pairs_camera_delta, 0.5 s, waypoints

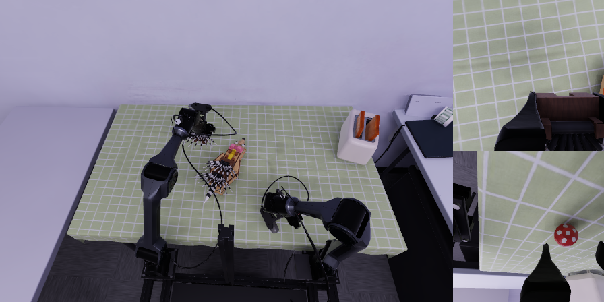R 271 243 995, 54 31 78, -34 -77 54, 55. L -109 -89 1129, 12 18 98, 97 17 -16, 63. Camera 1016, -2 -57 -82

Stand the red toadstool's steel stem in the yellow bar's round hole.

R: position x=+0 y=+0 z=+0 rotation rx=+0.0 ry=+0.0 rz=-0.1 grip=-1 | L: position x=+111 y=+40 z=-18 rotation rx=-1.9 ry=+5.0 rz=+9.1 grip=-41
